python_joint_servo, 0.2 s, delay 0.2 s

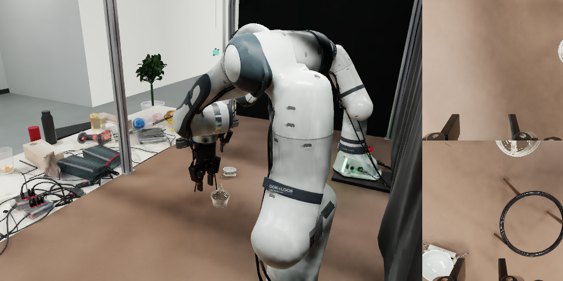R joints 12 32 32 -97 -20 123 -90, 524 -106 179, 2 0 -100, 65 76 2, 34. L joints -9 2 -30 -133 4 135 -28, 403 215 183, 1 1 -100, -23 -97 -1, 50. Camera -123 1115 757, 45 -82 -36, -87 -49 0
right.servo_j([0.212, 0.550, 0.556, -1.687, -0.351, 2.155, -1.569])
right.gripper.move(0.034)
left.servo_j([-0.154, 0.042, -0.519, -2.324, 0.064, 2.360, -0.485])
left.gripper.move(0.050)

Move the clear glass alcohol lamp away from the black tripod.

right.servo_j([0.007, 0.355, 0.589, -1.857, -0.230, 2.140, -1.787])
left.servo_j([-0.359, 0.423, -0.512, -1.949, 0.281, 2.299, -0.794])
